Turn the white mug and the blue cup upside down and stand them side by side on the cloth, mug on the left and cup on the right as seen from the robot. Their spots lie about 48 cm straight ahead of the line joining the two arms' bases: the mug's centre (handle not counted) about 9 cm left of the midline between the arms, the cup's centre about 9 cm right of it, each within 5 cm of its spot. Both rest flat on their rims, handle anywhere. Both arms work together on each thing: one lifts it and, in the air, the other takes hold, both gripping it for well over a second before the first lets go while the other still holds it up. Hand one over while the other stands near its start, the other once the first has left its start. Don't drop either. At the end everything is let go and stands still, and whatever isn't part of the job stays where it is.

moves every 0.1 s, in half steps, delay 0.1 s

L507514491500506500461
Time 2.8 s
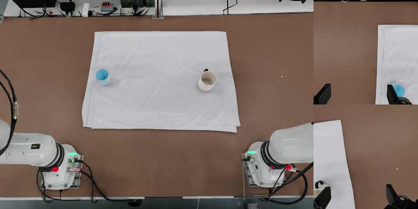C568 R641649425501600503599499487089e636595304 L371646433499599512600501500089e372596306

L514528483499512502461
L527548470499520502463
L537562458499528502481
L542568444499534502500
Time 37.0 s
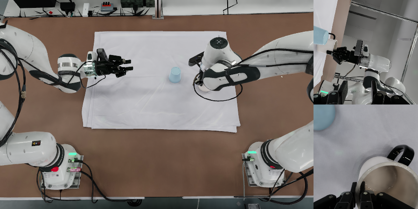C568 R562743377502600501586498551009e615599306 L467703385599488503488404524042e373608327

R503504500501500498492
R502504497500500500492
R504504498500500500492
R504504498
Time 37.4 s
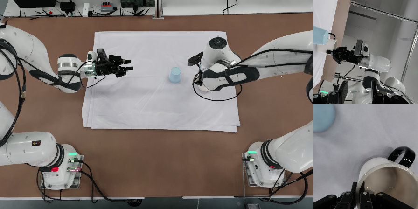C568 R561743377502600502586497551008e614599306 L467703385599488503488404523042e373608327

R504504498
R504504498
R504504498
R504504498 L499498502490500500508
R504504498 L498496506480500499508
R504504498 L497492510464502500507
R504504498 L495488516453502501500
R504504498 L495486519446502500500
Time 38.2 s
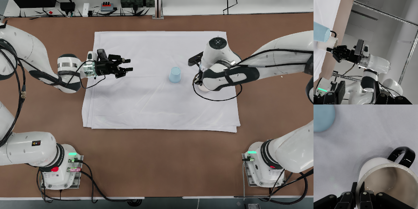C568 R561743377502600502586497551008e614599306 L467703385599489503489407535050e373607326

R504504498 L494484521443502501500
R504504498 L497484520442502499500
R504504498 L497484520442502499500
R501488498 L498486522442502499500
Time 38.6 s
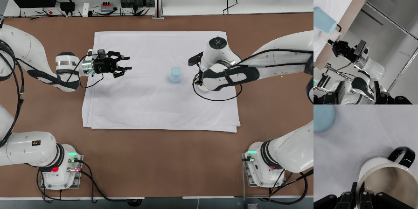C568 R561743377502600502586497551008e614599306 L466701387600491504490420560050e372606324

R501472498 L498486522442500499500
R497444498501498508492 L497484523442500499500
R491416498502496514492 L498484524441500497500
R483390499504494527492 L498482524441500497500
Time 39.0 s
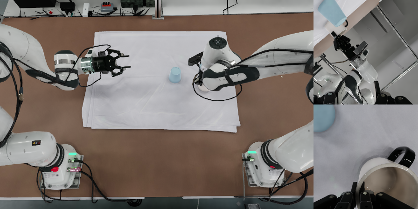C568 R561742377502600502586497551008e615598305 L465700388600493505492438578050e372605323

R478370495506492538492 L500484526441500497500
R472362490507492546492 L502484527440502498500
R473366483510490549492 L502484530440502498500
R469376478511490550492 L502482530442502499500
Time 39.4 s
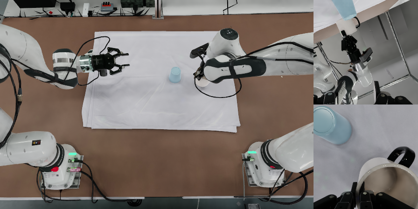C568 R556730380485599503584511554008e619595299 L464698390600494506492462592050e372604321

R463384476513490551492 L502482530443502498500
R453390478513490551492 L502482530443502498500
R445394479513490551492 L502484527443502498500
R435398482513490551492 L502484527442504499500
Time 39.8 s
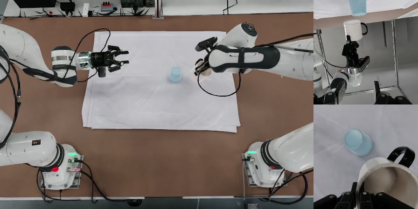C568 R548716380459591505575531558008e624593291 L464696393600496507493493600050e372603320

R431400483514492552492 L502484527442504499500
R424404486514492552492 L503484525442504499500
R420402488514490552492 L503486525442506499500
R414402493515490555492 L503486522442506499500
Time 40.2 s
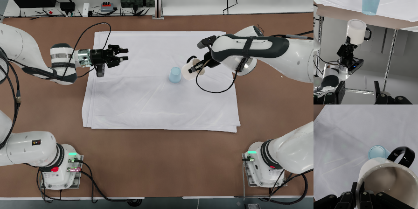C568 R539709379441581507566543562008e625592289 L463694395600497507493519598050e372602319

R407402495513490557492 L503488522442508499500
R403406499513490557492 L503488522442508499500
R399412504513490557492 L504488521442508499500
R396420509513490557492 L504488521442508499500
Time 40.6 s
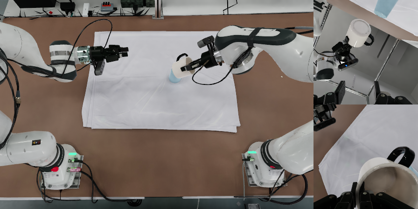C568 R526700376421561507549556567008e624593290 L463692397600498506495549587050e372602318

R393426512515492558492 L505490522442508499500
R392432516515494558492 L507490521443508501500
R391434518515494558492 L508490522443508501500
R393436519515494555492 L512492520444508499500
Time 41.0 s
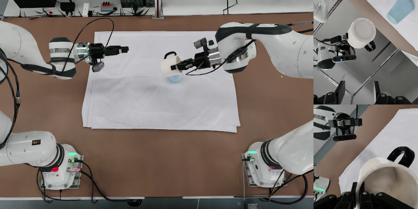C568 R512696375408540504531564571008e619595296 L464690399600499505497572570050e372602318

R401436521514496552492 L513494518449506500500
R418438522513498544492 L512498517457506499500
R430440521514500540492 L512502514464506500500
R438438520513502536492 L513502513469506501500
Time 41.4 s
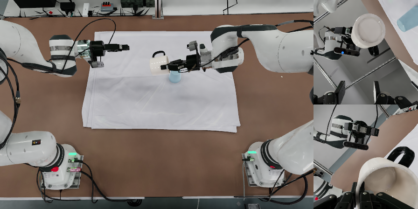C568 R502696376403524501517566573008e614598303 L465689401600500504498584554050e373602318

R445434518512504533492 L513504513472506500500
R452434515512504530492 L513504513474506500500
R458434515512504527492 L511506512479506501500
R466436514511504524492 L511506512484506500500
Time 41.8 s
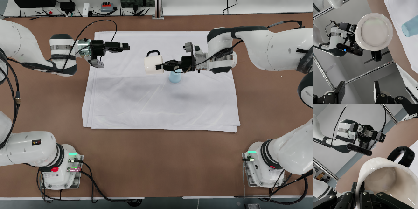C568 R496696376401515500510566574008e610601308 L465688401600500503499590544050e373602318

R469436516510504523492 L511508512484506500500
R469438516510506523492 L511508512484506500500
R466436517510506523492 L511508512483506499500
R468438515510506523492 L511508512484506500500
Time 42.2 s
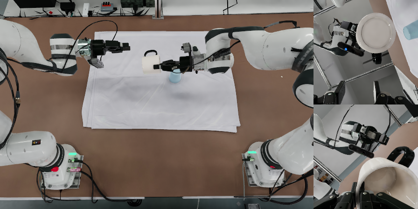C568 R494695376401511499507566575008e609602310 L466688401600500503499592539050e373602318

R472438516509506520492 L511508512487506500500
R478438515509506517492 L511508512490506500500
R482438516509506517492 L511510512493506499500
R483436515509508517492 L511510512493506499500
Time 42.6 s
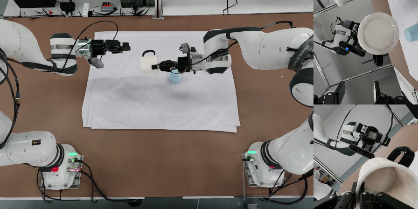C568 R492695376400509499505566575008e608603311 L466688401600500503499594535050e373602319

R486436514509508517492 L510510513493506499500
R486436514510508516492 L510510513496504499500
R490446510507506513492 L507510511
R497460507504504508492 L505508507
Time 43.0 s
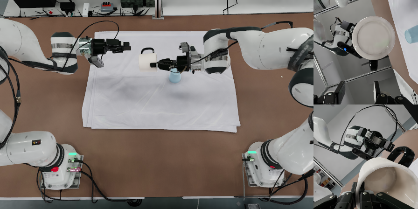C568 R490692377400504500503564576008e607603311 L467688402600501501499594533050e373603320

R503472502 L503504502
R507484501
R508492499 L500496497
R508500496 L498494496
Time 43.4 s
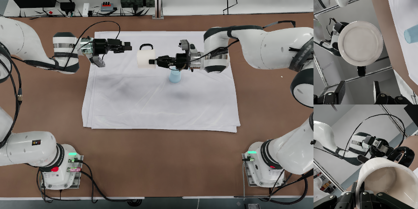C568 R489687379400501502502563577008e608603310 L467690403600500500500594533050e373605322

R508504493 L498496496
R506506492 L497496495
R505504494 L497496495
R502502497 L497496495
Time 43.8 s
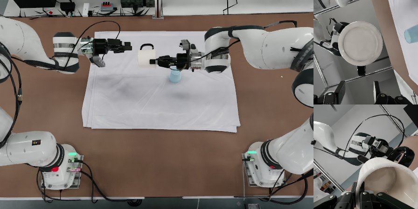C568 R490687378400502502502564577008e608602310 L467689403600500500500594533050e373605322

L497496495
L497496495
L497496495
L497496495
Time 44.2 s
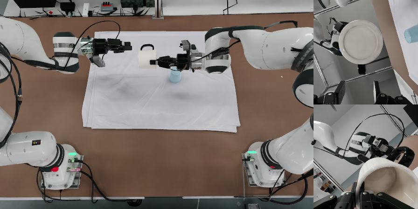C568 R490687378400502502503564577008e609602310 L467689403600500500500594533050e373604322

L497498495
L497500495
L497502498
hold
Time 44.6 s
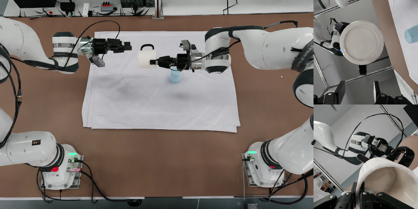C568 R490687378400502502503564577008e609602310 L467689402600500500500594533050e373604321

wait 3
L513502503
L527502501497500500500
L553504501
L572504503
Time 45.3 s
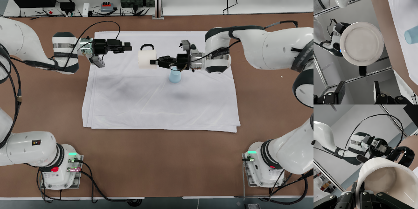C568 R490687378400502502503564577008e609602310 L468689402600501500500594533050e373604321

L565502508496498499500
L566500517497496498500
L559500522495494496500
L556502527497494495500
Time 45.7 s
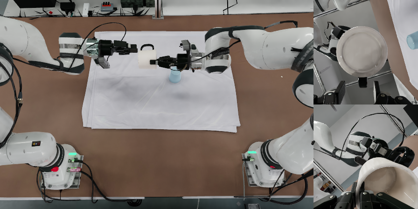C568 R490687378400502502503564577008e609602310 L476689399600503498498595532050e375604321

L546502526497494495500
L544504528497494495500
L542506528497494495500
L542506528497494495500
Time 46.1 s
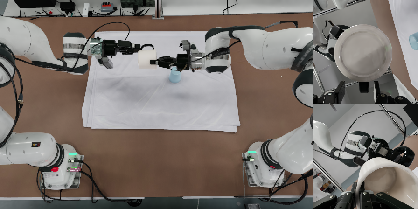C568 R490688378400502502503564577008e609602310 L480689399600503498498595532050e377604321

L542506528497496495500
L537506527497496495500
L537506527497494495500
L537506527497494495500
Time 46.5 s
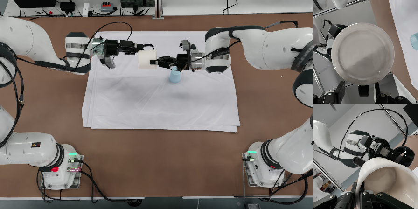C568 R490688378400502502503564577008e609602310 L483689399600503498498595532050e378604321

L536504526497494495500
L530504527497496495500
L526504526498494493500
L523506526498494493500
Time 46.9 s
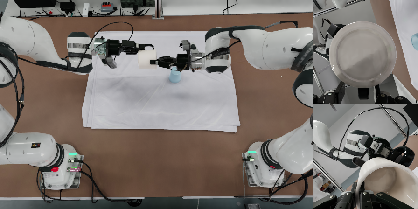C568 R490688378400502502503564577008e609602310 L484689399600503498498595532050e378605322

L523506526497494495500
L521506525497496495500
L519506521
L515504517500498497460
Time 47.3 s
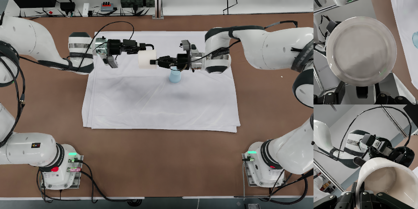C568 R490688378400502502503564577008e609602310 L486689401600502499499595531050e378606323

L507504511501498498460
L502500504501498498460
L498498499503500500469
L497498498503500500482
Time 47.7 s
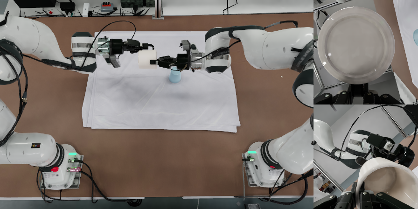C568 R490688378400502502503564577008e609602310 L488690403600500500500595530018e379608326

L495498496503500500482
L495498496503500500482
L495496496
L495498496
L495498496
L497498495
L497498495
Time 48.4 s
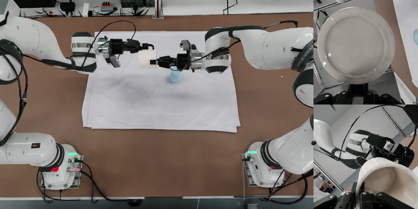C568 R490688378400502502503564577008e609602310 L488690403600500500500595530018e379608326

L497498495
L497498495
L497498495
L497498495
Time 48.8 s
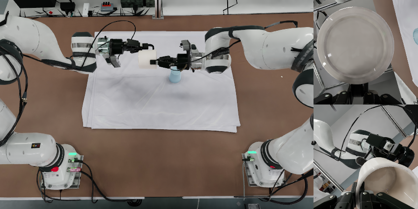C568 R490688378400502502503564577008e609602310 L488690403600500500500595531018e379607326

L497498495
L497498495
L498498496
L498498496
hold
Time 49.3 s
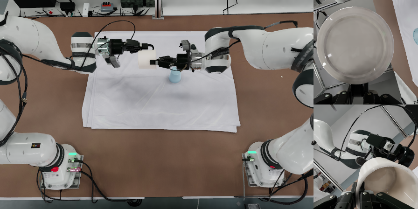C568 R490688378400502502503564577008e609602310 L487690403600500501500595531018e379607325

hold
hold
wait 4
R502500501500500500534
R502500501500500500534
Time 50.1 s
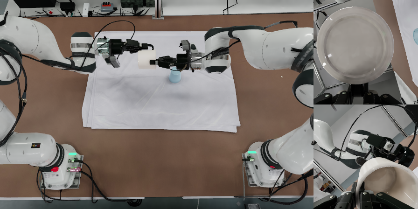C568 R490687378400502502503564577008e609602310 L487690403600500501500595531018e379607325

R502500501500500500534
R504508501500500497523 L502496501
R504514495498500496510 L502490507
R503516493 L503488510
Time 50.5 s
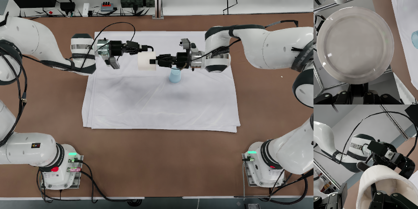C568 R489685379400500502502563578042e609602310 L487691401600501500499595530018e379607325

R503516493 L503488510
R503516493 L503490510
R502514494 L501492508
R501508493 L501498506
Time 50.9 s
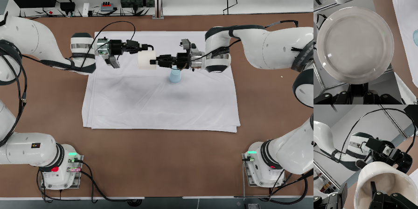C568 R490687379400501502502564577042e609602310 L487690402600500500500595531018e379607325

R499504494
R498502496
R524500496
R549498496
R577498497 L486500502502504507490
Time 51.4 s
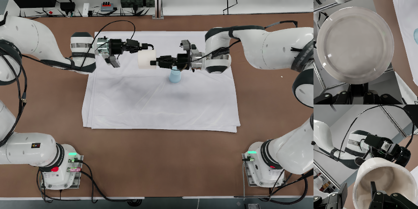C568 R490688378400502502503564577042e609602310 L487689402600500500500595532018e379607325

R599490495 L473498504506508512490
R612480492 L467492507514516521490
R614474489 L467486509519522531490
R612472485503498502540 L476486511525524536490
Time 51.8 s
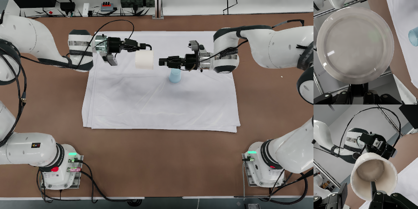C568 R504691380400503503504564576042e613600309 L483689403600508494495593537018e378606324

R611474483503498502540 L486488514527526540490
R609476482503498502540 L498500516529524541490
R609476482503498502534 L505510517529524541490
R603476483503498502521 L513518516530524539490
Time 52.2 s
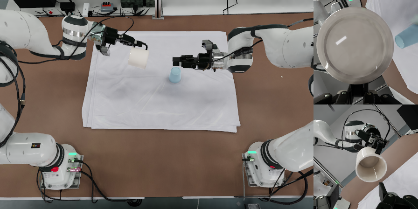C568 R517690380400503503504564577074e618598307 L480688404595525483487586549018e378605322

R599476482502498504509 L517524517530526539490
R581476482 L522528517530526539490
R565478483 L525532520530524539490
R541478481 L529540521530524537490
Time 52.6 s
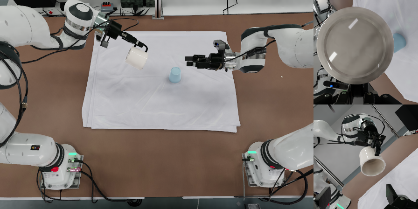C568 R530690380400503504504564576089e623597305 L481690403585546474479574564018e381605322

R524478483 L532544521530526537490
R514478483503496502500 L535550517530526537490
R511476483504496501500 L537552517530526537490
R511478483 L540554517531526535490
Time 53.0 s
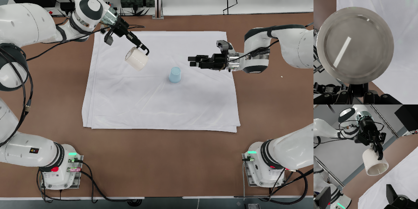C568 R533690380400503504504565576089e624596304 L484695402570566471476559577018e386606322

R511476483 L540554514531526535490
R510478488 L541556512533526536490
R509484492 L540556511533526536490
R507492495 L541558507534528535490
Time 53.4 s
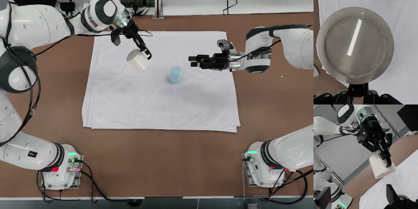C568 R534688379400502502503563577089e625595303 L488702401551582472478543587018e392608323

R504500498 L541560507532528533490
L539562503532528533490
R498504503 L537564504532528533490
R498504503 L537568502534530535490
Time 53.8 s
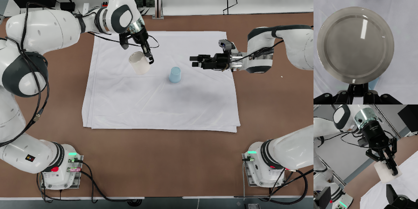C568 R535687378400502502503563578089e626595301 L491711398530593479485527595018e399611322

R498504503 L537568502534530535490
R498504503 L536576500532530533490
R498504503 L536582500533530532490
R498504503 L529590505527524524490
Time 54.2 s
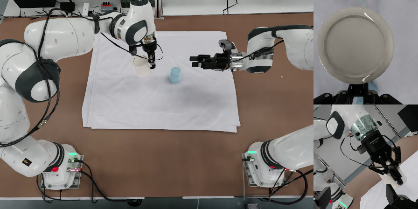C568 R535687378400502502503563578089e626595301 L494722395507599491497509600018e408614321

R498504503 L525596510520520516490
R498504503 L519572515514514508490
R498504503 L514566521509510505490
R498504503 L511558522509506502490
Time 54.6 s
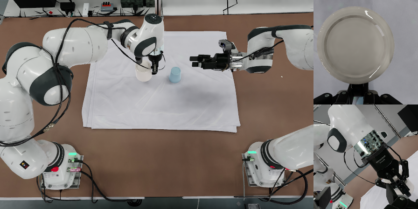C568 R535687378400502502503563577089e626595301 L495734393500600496502504600018e413619322

R498504503 L514546521507506501490
R498504503 L516544518508506499490
R496502505 L516540515508508499490
R498500506 L517530514507508501490
